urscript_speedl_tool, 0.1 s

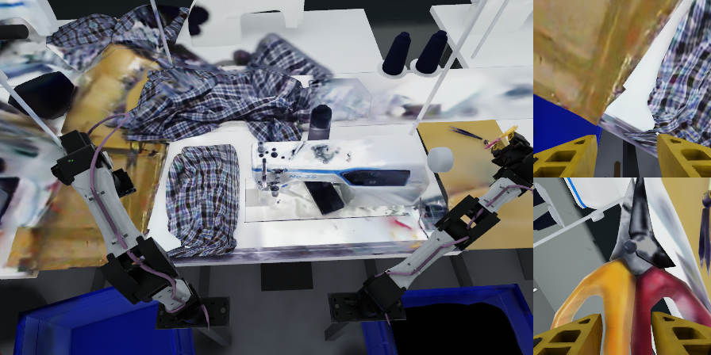R 792 837 688, 20 15 97, -40 91 -6, 32. L -413 716 419, -18 95 27, 85 0 53, 40. Camera 976, -2 84 55, 100 2 0

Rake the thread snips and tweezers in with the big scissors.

speedl(in_tool([0.004, 0.021, 0.003, -0.04, 0.01, 0.04]), a=5) # right
rq_move(255) # right
speedl(in_tool([0.000, 0.000, 0.000, 0.00, 0.00, 0.00]), a=5) # left
rq_move(149) # left
